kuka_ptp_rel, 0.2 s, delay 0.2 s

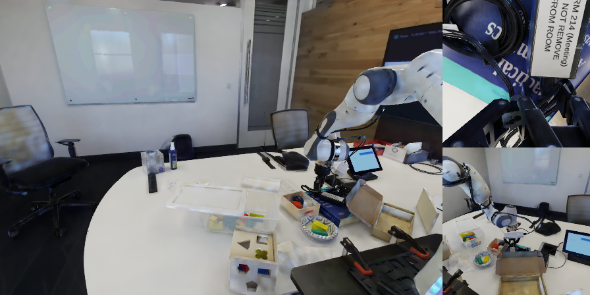R joints -9 57 -7 -95 12 152 -60, 623 -174 64, -1 0 -100, -58 82 0, 31. Camera -164 604 670, 90 -28 -35, -29 -96 2

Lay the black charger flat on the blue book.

PTP_REL {A1 0.06, A2 0.09, A3 0.01, A4 0.05, A5 0.02, A6 0.02, A7 0.04}
GRIP(30.1)
